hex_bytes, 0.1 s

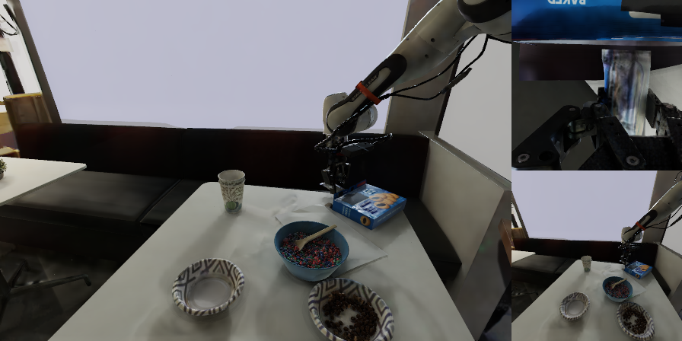R 299 440 831, 8 99 -14, -81 -2 -58, 40. Camera 466, -1 39 92, 100 2 0

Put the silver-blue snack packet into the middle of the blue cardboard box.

8427FD8127F980180B8DF
